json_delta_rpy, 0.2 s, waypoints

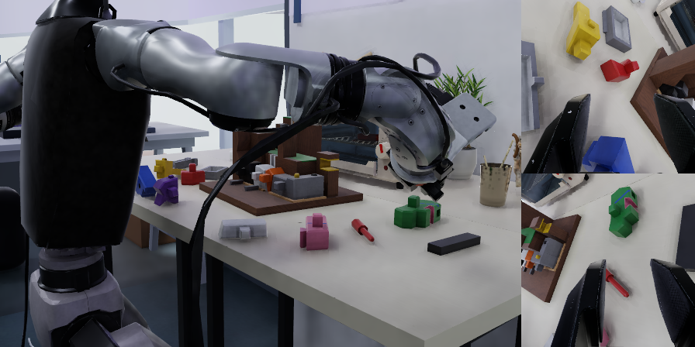R 306 -301 107, 72 56 -41, 24 -75 -62, 32. L 162 291 88, 89 7 -46, 40 -61 68, 46. Camera -232 -733 236, 55 81 -19, 83 -56 0

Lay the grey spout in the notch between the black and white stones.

{"right": {"position": {"x": -0.1, "y": 0.0, "z": -0.2}, "rotation": {"roll": 0.0, "pitch": 0.0, "yaw": 0.1}, "grip": 0.40}, "left": {"position": {"x": -12.7, "y": 16.5, "z": -11.8}, "rotation": {"roll": 8.5, "pitch": 8.6, "yaw": 5.7}}}
